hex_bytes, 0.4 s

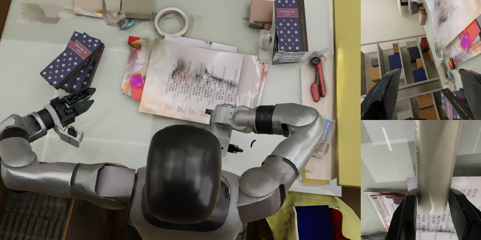R 110 1130 385, 5 96 26, -98 -1 19, 30. L -217 1010 408, 78 26 57, -27 96 -7, 62. Camera 1166, 0 95 33, 100 0 0

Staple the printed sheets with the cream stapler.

80D81576C7FB6FF800FFF8008008008008008003C0
